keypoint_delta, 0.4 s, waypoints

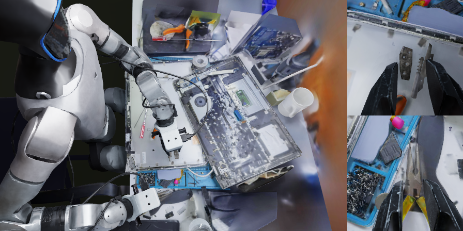R -56 697 -20, 59 77 23, 37 0 -93, 20. L 0 687 117, 20 75 -63, -95 0 -31, 26. Camera 712, 0 95 32, 100 0 0

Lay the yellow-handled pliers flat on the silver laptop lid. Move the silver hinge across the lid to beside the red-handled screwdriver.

R499502501509500481494500517 L501502502525502510475502494
